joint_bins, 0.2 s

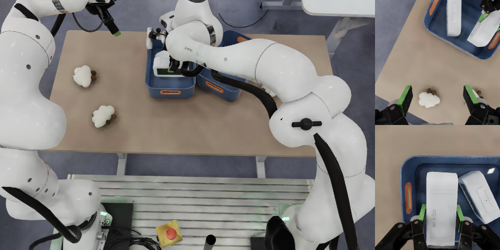R joints 33 31 8 -82 9 121 -53, 547 102 138, 0 25 -97, 100 2 1, 47. L joints 3 2 -9 -102 -12 112 59, 607 308 269, 14 -22 -97, -85 -52 -1, 82. Camera -193 26 1118, 44 1 -90, 3 -100 0

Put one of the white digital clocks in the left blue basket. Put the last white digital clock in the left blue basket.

128 133 128 124 128 136 127 21 129 127 129 129 128 125 130 255
